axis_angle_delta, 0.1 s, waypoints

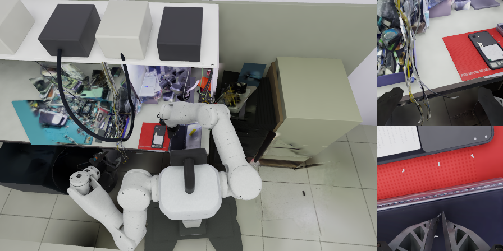R 420 82 34, 0 0 -100, 94 -34 0, 10. L 260 410 154, 76 -30 -58, -38 -92 -2, 82. Camera -175 -7 1257, 47 0 -88, -5 -100 -2

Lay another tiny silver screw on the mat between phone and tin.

right position: 0.0 0.0 -0.6; rotation: 0.23 0.97 0.07 0.2; gripper: 0.9
